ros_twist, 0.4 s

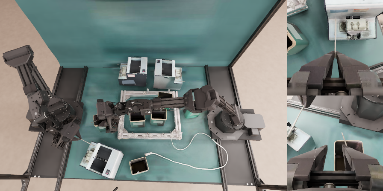R -67 231 160, -21 77 -60, 96 26 0, 25. L -151 310 168, -18 -44 -88, -94 34 3, 1. Camera -315 4 979, 45 1 -89, 4 -100 1

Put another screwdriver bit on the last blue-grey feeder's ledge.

right_twist: {linear: {x: 0.001, y: 0.000, z: 0.000}, angular: {x: -0.01, y: 0.00, z: 0.00}}
right_gripper: {position: 0.024}
left_twist: {linear: {x: 0.001, y: 0.002, z: -0.010}, angular: {x: -0.01, y: 0.01, z: 0.04}}
left_gripper: {position: 0.000}
